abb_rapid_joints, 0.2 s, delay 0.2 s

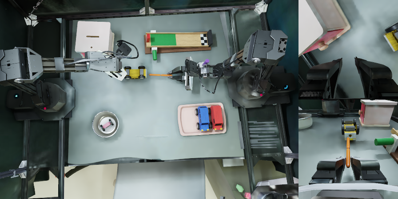R joints -19 18 65 -13 -64 2, 77 -90 37, 10 94 -34, 100 -10 1, 7. L joints 9 4 26 20 74 -50, 114 204 85, 29 28 -92, -58 -71 -40, 23. Camera -213 25 1029, 18 -1 -98, -6 -100 0
T_ROB_R: MoveAbsJ [-18.8,17.9,65.3,-12.9,-63.9,1.5], vmax, fine, tool0;
T_ROB_R: g_MoveTo 7.4;
T_ROB_L: MoveAbsJ [9.0,4.5,26.3,20.0,74.4,-49.9], vmax, fine, tool0;
T_ROB_L: g_MoveTo 23.4;

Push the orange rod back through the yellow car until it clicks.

T_ROB_R: g_MoveTo 0.0;
T_ROB_L: MoveAbsJ [11.2,8.2,15.7,8.5,73.1,-20.3], vmax, fine, tool0;
T_ROB_L: g_MoveTo 39.9;
